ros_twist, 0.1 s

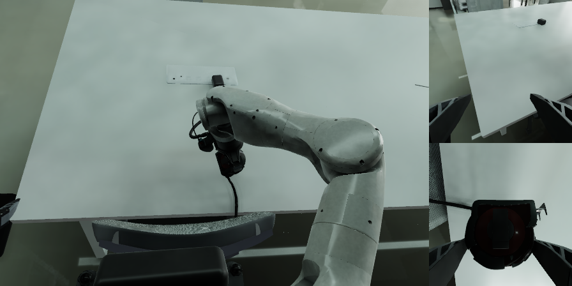R 490 -206 136, 6 -31 -95, 99 17 1, 78. L 351 400 172, 75 -32 -58, -40 -92 -1, 80. Camera -3 -5 913, 57 -15 -81, -8 -99 12

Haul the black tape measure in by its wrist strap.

right_twist: {linear: {x: 0.015, y: 0.045, z: -0.017}, angular: {x: -0.39, y: -0.12, z: 0.57}}
right_gripper: {position: 0.038}
left_twist: {linear: {x: 0.000, y: 0.000, z: 0.000}, angular: {x: 0.00, y: 0.00, z: 0.00}}
left_gripper: {position: 0.080}
